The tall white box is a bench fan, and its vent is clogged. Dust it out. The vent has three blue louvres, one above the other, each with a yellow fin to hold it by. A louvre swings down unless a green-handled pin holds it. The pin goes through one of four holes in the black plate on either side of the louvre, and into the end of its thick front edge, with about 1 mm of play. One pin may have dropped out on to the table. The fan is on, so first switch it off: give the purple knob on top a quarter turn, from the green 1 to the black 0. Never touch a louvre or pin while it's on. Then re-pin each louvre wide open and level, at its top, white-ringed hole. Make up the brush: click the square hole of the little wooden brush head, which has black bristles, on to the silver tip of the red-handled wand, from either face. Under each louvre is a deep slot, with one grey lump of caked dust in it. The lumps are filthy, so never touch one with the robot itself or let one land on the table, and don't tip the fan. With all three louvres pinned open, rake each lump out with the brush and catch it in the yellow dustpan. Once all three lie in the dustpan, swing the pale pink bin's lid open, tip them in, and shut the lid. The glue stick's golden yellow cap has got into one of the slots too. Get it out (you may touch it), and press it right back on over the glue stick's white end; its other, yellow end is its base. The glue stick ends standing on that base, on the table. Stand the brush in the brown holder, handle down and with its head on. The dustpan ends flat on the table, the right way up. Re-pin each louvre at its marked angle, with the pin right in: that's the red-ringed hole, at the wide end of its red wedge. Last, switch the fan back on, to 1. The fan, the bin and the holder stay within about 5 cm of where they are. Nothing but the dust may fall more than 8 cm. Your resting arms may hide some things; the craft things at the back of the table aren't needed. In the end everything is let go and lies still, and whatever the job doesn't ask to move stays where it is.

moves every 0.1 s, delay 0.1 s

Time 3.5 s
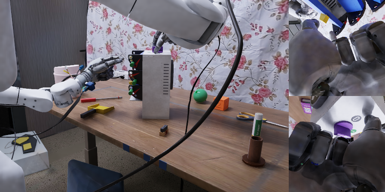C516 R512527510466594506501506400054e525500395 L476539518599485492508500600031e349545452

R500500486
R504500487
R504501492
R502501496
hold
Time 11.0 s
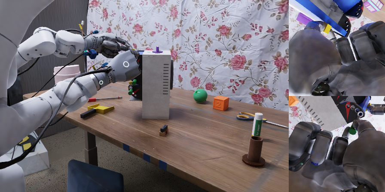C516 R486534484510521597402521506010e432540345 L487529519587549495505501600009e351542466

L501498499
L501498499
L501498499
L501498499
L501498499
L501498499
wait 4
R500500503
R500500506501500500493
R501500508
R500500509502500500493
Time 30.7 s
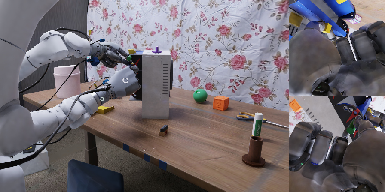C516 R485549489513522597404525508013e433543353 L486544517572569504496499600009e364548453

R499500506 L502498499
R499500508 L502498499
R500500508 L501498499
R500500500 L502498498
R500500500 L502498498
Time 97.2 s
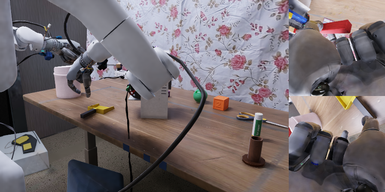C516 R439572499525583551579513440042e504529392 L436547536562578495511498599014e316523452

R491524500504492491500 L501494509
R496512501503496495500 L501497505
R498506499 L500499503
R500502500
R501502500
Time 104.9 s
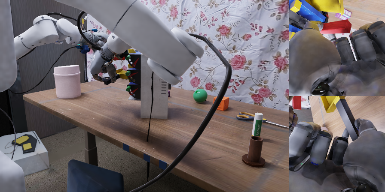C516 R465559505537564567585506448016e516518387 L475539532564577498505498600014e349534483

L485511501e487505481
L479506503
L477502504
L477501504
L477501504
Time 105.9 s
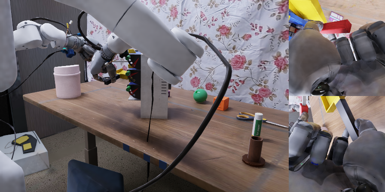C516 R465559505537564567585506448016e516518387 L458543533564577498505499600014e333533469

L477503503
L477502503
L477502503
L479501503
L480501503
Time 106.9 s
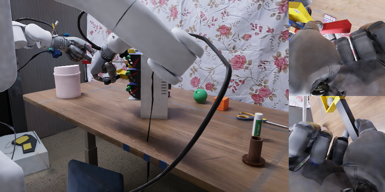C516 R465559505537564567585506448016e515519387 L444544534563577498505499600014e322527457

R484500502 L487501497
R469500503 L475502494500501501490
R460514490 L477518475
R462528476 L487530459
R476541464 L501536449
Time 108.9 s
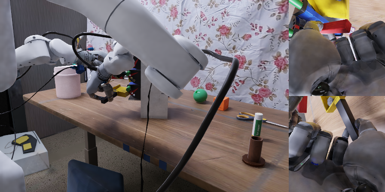C516 R463575491536565567585506448016e514521371 L473556512563577497506498600014e344542459

L478505504
L477502504
L477501503
L477501503
L477501503
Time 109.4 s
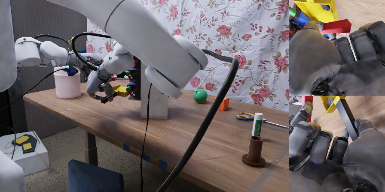C516 R463574491536564567585506448016e514521371 L464558513563577497506499600014e335538453

L476502504
L476502503
L477502503
L477502503
L477502503
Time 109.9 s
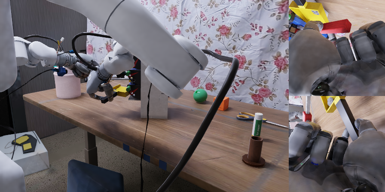C516 R463574491537564567585506448016e514521371 L454559513563577497506499600014e326532448

L477502503
L477501503
L479501503
L480500503
L488500502
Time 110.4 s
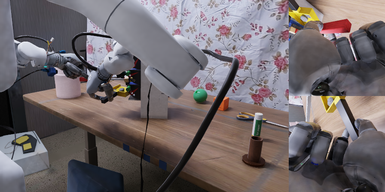C516 R463574491537564567585506448016e514521371 L444559514563578497506499600014e318526443

L494500502
hold
hold
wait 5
R485500501 L490502505501501500490
R470500503 L480505509501502499490
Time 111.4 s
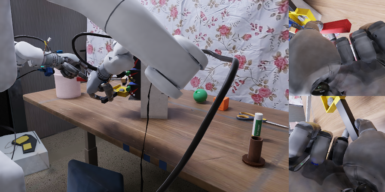C516 R463575491537564567585506447016e513522372 L442559515563578497507499600014e316524441

R462513512 L483522526
R465527521 L492537538
R485539526 L509532535
R497542527500500502490 L521522526
R519528516 L534510510
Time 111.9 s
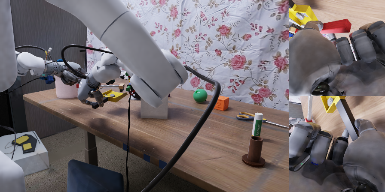C516 R453585501537563568585507447016e507529380 L440570527563577497507498600014e318526445

R530512503 L538503502
R532502500 L534499496
R529498501 L526499496
R514498500 L525495497
R505498501 L529490497
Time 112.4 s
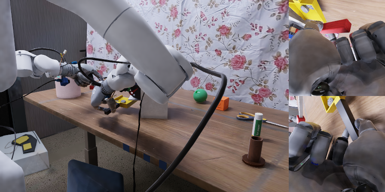C516 R465590503537564567584507447016e509527380 L453572528563578497507498600014e328534452

R499498501 L535489496
R499498501 L538493495
R499498501 L537498495
R499498501 L534499495
L527503497
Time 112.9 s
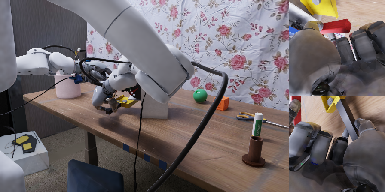C516 R466590503537564567584507447016e509526379 L469569526563577497507498600014e340540458

L522506497
L509512499
L501515500
L490512501
L482507502
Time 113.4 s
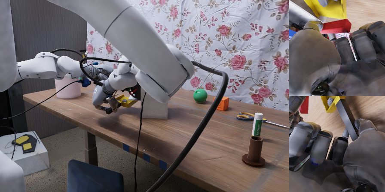C516 R466590503537564568584507447016e510526379 L475573525564577497508498600014e345542459

L478503504
L477501504
L477502503
L478502503
L478502502
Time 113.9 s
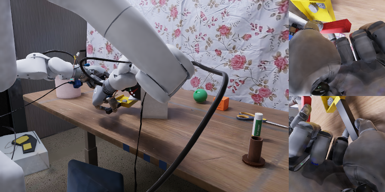C516 R466590503537564568584507447016e510526379 L465574526564577497508498600014e337539456

L478501503
L477502502
L477502502
L478503502
L478503502500499501490
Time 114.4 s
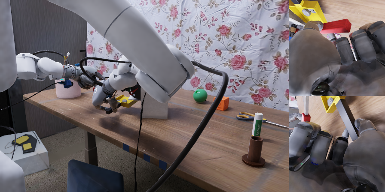C516 R466590503537564568584507447016e510526379 L455574527564577497508498600014e329534452

L478503502
L478502502
L480502503
L481502504501501501490
L488502503e490491502
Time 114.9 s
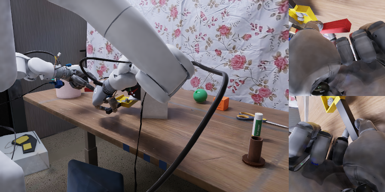C516 R466590503537564568584507447016e510526379 L446574528564577497507498600014e323530449

L494502502
L498502500
hold
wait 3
R486498503499501500490 L493497502
R471496506498503501490 L485493504499500501490
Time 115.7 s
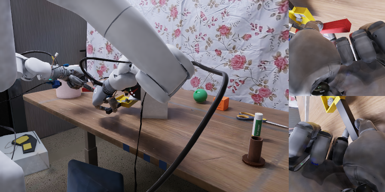C516 R465590503538564567584507446016e508527381 L443574529563577497508498600014e320528450

R455493518495513504490 L484479506
R448493527493522506490 L487466507499501501490
R448493531497526505490 L493457508
R453497528499528502490 L497455509
R458503520499528502490 L500455507
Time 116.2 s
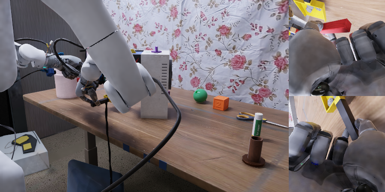C516 R447586516555569548561506421016e488538393 L438562531562578494509500600014e316523450

R459504515499527503490 L501455506
R468508508499528502490 L502459505
R471508504499528502490 L503464504
R473510498498526502490 L503475502
R476510495498525501490 L503481502
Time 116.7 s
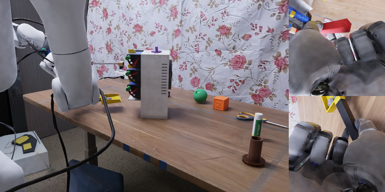C516 R435587524570570516514508401016e455541403 L438544533562578495509500600014e316522455

R482516494498517504490 L502490501
R486522494499510507490 L502495501
R495521495499505505490
R498517497499502503490
R499509498e506501502
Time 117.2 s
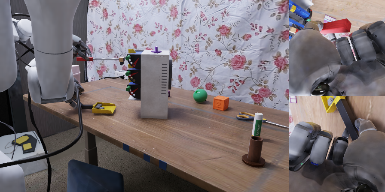C516 R429594522567574499491507401016e441538406 L438540534562578495508499600014e316522456

R500504498e507501502
R501501499500499499523
R501501499500500499523
R500501499499500500516
hold
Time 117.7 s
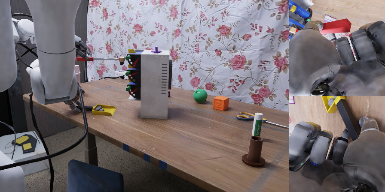C516 R429595522566575499491507401033e442538407 L439540534562578495509499600014e316522457

R499501498
R500502498
R500502498
R500501498
R500501498
R500502498
R500502498
R500501498
R500501498
R500502498
R500502498
R500501498
R500501498
R500502498
R500502498
R500501498
R500501498
R500502498
R500501498
R500501498
R500502498
R500501499
R500501499
R500502498
R500502498
R500501498
hold
R500501499
R496486497 L515500496502500500490
R491470496500501501500 L530500493504500499490
R506469479504505512500 L544499490503501499490
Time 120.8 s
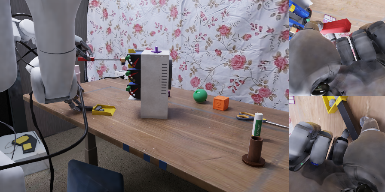C516 R428592521566575498490506401034e443539405 L442540533562578497508497600014e319523460

R524477460506508522500 L548500491
R544489447506511526500 L550496492502501499490
R545489447507512526500 L548495492
R546490447507512526500 L546496491501500499490
R546491446506512526500 L546495492
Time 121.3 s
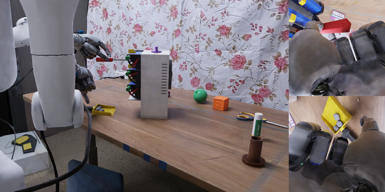C516 R440582502531595500474509404034e452547380 L463540530562578500507495600014e335530476

R548492448505512523496 L534496483501500499490
R547493451505512521500 L520497476501499499490
R537496462504509515500e502490451 L508500469500498499490
R529499471502507510500 L504500466500498499490e519521476
R513501484500503505500 L502501465499498500490e519527458
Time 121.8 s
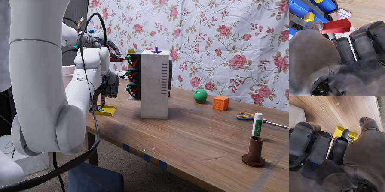C516 R458578481495600508456505410032e458546352 L473538522563577505502491600014e350535481

R507502493 L501508461497498501490e518526451
R500501498 L496512469496498501490
R499501498 L492512479496499501490
R499501498 L485506491
R500501498 L483502493499498500490e484503470
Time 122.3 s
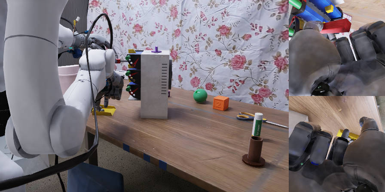C516 R461578479492599508454504411032e458545349 L470539510563578506499493600014e353543466

R500501498 L481502496e483503465
L480505495498497500490
L479504497498497500490
L480502497498498500490
L481502498498498500490e483497465
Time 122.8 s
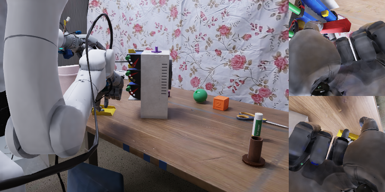C516 R461579479492599508454504411032e458545348 L462539508563577507496494600014e346543455

L482503499e485497458
L481506499498498500490
L481505500498497501490
L489502500e494497481
L496501500e498499485
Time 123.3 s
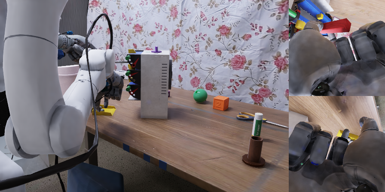C516 R461579478492599508454503411032e458545348 L454540507563578507493496600014e339541444

L498502500
L498502502
L499502501
L499502501
L499502500
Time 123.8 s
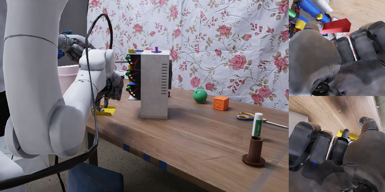C516 R461579478492599508454503411032e458545348 L454540507563578507493497600014e339541441

L499502500
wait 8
R502498498501501502500 L507499505501502500490
R505496496501502504500 L514497509501504500490
R510493494501503505500 L513496524501505500490e510505513
R513492492501504506500 L508495538501505500490e507503517
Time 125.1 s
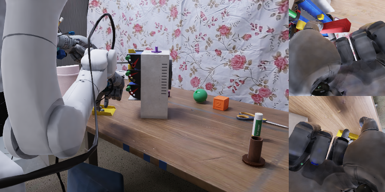C516 R461578477488599509453502412032e458544347 L457541509563578504497497600014e341542443

R517490489501505508500 L501495549501503500490
R519489487502505510500 L499494552501503500490
R522489487502506510500 L487494545502503500490
R523489486502506509500 L475494540502502500490
R522488486502506510500 L457499528501501501490
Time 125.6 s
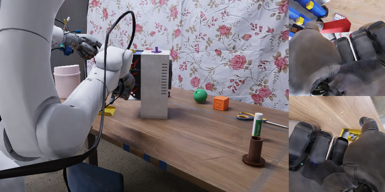C516 R468572472472595513447496415032e458542342 L458540527564577496507499600014e341541450

R522489486502506510500 L445501519501501501490
R523489486502506509500 L445505502500503498490
R522489487502506509500 L451507490498504495490
R521488487502506510500 L470515466494508490490
R520489487502506510500 L486519448491511485490
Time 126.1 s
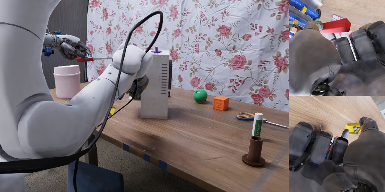C516 R476565465456587520442489419032e457540337 L439540527569572489517500599014e328533436

R521490488502506510500 L499522438488514482490
R520490488503506511500 L504523438487514482490
R520489490503506510500 L518522441486511482490
R519490491502506510500 L529521443484509482490e508502489
R517489495503505510500 L542517446483507482490e517510494
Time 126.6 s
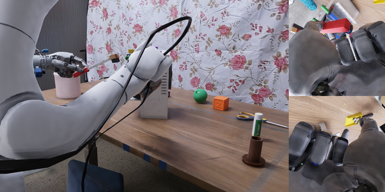C516 R484558460442576529438482424032e455540335 L441548498582541461539510592014e326528419

R515490497503505509500e502501501 L549516450483505483490
R513490501502504508500e503501503 L556512455482504482490
R511490503502504507500 L558511457482504482490
R509491504502503505500 L556509460484504484490
R507493504502502505500 L555508462485504485490
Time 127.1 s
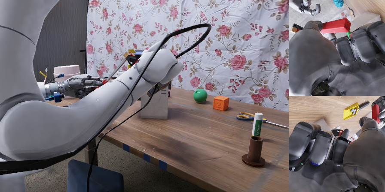C516 R489553459433565536436476427032e455540337 L465556476586502448550523584014e339535416

R506495503501502504500 L542505472488503488490
R506496503501502503500 L531503480492503492490e524511508
R503497502 L516500491496502496490e510506507
R502499502 L507499496
R502500501 L502498499
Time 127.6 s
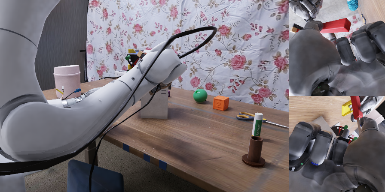C516 R490551460431561539436474427032e455541338 L479559466583482447556529578014e352540418

R502500501 L501499498
R502500501 L501498498
L501498498
L501498498
L501498498
L501498498
L501499499
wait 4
R492500506
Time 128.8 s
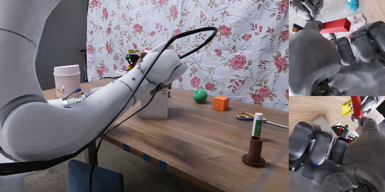C516 R491551460431561539436474428032e455541339 L480558465582482446557528577014e352541418

R485500512
R480498515499499501496
R480498514
R488497509
R494497504
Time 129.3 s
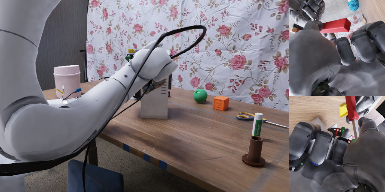C516 R485551465430561538436472428028e454542340 L480558465582482446557528577014e352541418

R499498501501500500473
R499499501501500500473
hold
hold
hold
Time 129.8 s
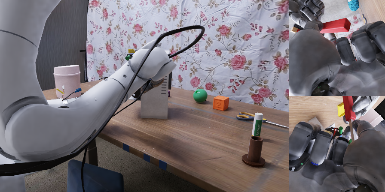C516 R484551466430561538437472428005e454542341 L480558465582482446557528577014e352541418

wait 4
L500500500500500500526
L500500500500500500526
L500500499500500500518
hold
hold
hold
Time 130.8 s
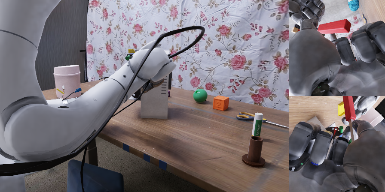C516 R485551466430561539436473428005e454542341 L480558465582482446557528577034e352541419

hold
R504492499 L488507507
R509483498 L475514514
R524479494498503498498 L461518528505499502507
R535481489496506496498 L454515538509499503507
R542490484494510495498 L451510546511499504512
R544498482493511495498e519492486 L452506548512499505510
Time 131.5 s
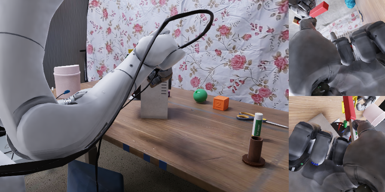C516 R494545462433563539432470433005e459542341 L464563476582486445557523579042e345541425

R543502480493511496498e520490483 L453503548513499505513
R543504479492511496498 L453502549513499505510
R542504479492512496498 L453500549512499505512
R542503479492512495498 L453498549512499506509e477490534
R541501480493511495498e518489489 L454495548512500506512e478488536
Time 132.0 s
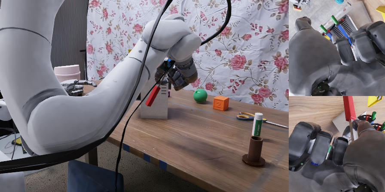C516 R515548452445573542419466453005e467539336 L441564498583504445555511583062e335538439

R541502480493511496498e520488488 L454494547512501506509
R542503478492511496498 L454492548512501507513
R543504478492512496498 L454490549512500508509
R543502479493512495498 L454487550512499511512
R541503480493511496498 L455486549511498513509
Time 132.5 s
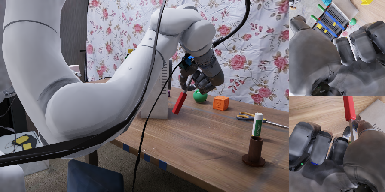C516 R535550441459582541409467475005e475534332 L418561520580525446556501583082e326531456

R541503479493511496498e521486494 L456483550512497515509
R542502479493511496498e522485493 L457483549513496516506
R542502478492512495498 L459482551515495517500
R542503478492512495498 L461482553515494517500
R539503480493511496498 L464480555516494518500
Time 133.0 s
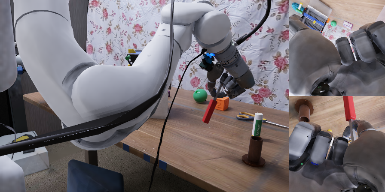C516 R555553430473589536404471499005e484528330 L398555544571557459552497586092e317518467

R540504480494511496498 L466480557516494518500
R535502483494509496498 L470479555515493517500
R529502485495508497498 L474480553513493517500
R521501490497506498498 L482483539509495512500e497480514
R515501493498504498498 L489486528507497508500
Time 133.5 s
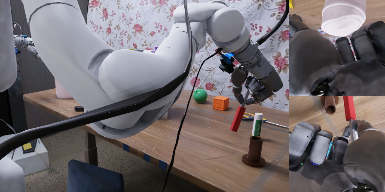C516 R571555421483594531404477517005e492524331 L384548569552584482545491589092e314508475

R509499497 L493496513503498504500
R504498499 L497497505
R502498501 L499498502
R502498501 L499498502
R502498500 L499498502
R502498500 L499498501
R502498500 L500498501
R502498500 L500498501
R502498500 L500498501
R502498500 L500498501
R502498500 L500498501
L500498501
